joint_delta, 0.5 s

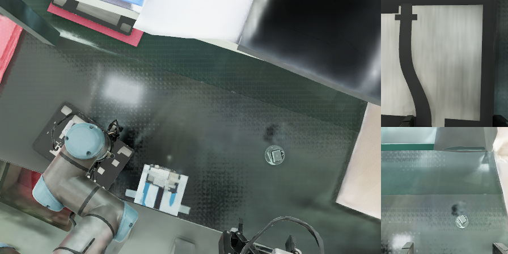R joints -71 -54 -112 -76 82 -164, 379 -198 427, 48 2 -88, 2 -100 -1, 88. L joints 76 -83 136 -138 -90 90, 382 194 6, -9 3 -100, 97 -23 -10, 88. Camera 481 -28 1129, 4 2 -100, 34 -94 0

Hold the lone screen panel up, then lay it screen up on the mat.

L495452556492507574500
